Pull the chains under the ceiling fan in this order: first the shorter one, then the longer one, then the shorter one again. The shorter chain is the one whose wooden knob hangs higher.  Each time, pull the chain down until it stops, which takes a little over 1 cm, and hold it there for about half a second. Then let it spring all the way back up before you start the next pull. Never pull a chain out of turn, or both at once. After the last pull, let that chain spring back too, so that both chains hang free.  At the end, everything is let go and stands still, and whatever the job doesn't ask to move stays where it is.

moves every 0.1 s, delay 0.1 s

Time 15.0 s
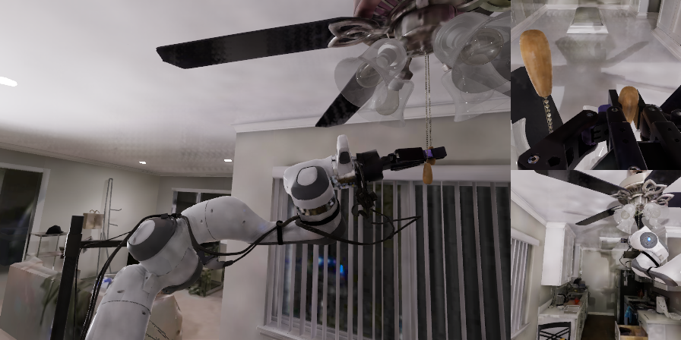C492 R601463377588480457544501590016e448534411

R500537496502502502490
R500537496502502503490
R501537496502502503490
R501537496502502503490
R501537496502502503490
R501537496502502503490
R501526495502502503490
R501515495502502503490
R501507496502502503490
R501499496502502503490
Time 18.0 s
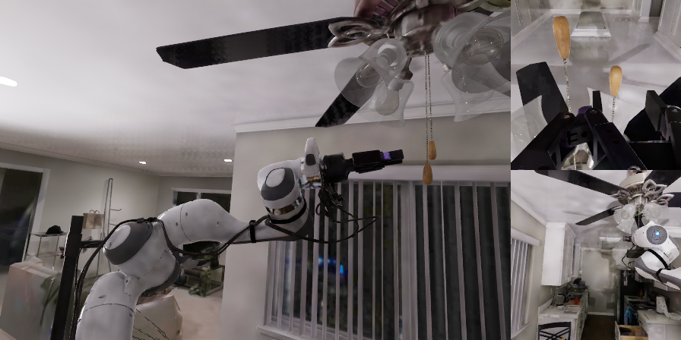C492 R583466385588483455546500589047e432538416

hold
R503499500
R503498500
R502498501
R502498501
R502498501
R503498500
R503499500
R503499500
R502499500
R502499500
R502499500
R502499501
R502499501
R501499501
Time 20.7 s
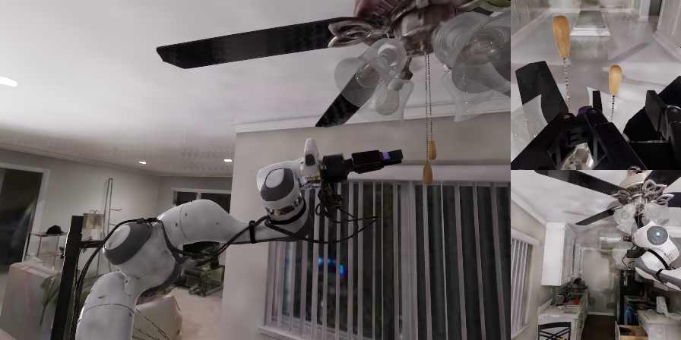C492 R584465385588482455545501589047e432538416

hold
hold
hold
hold
hold
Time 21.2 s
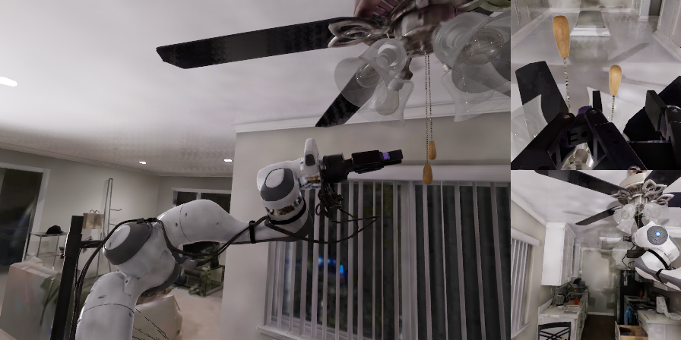C492 R584465385588482455545501589047e432538416

done
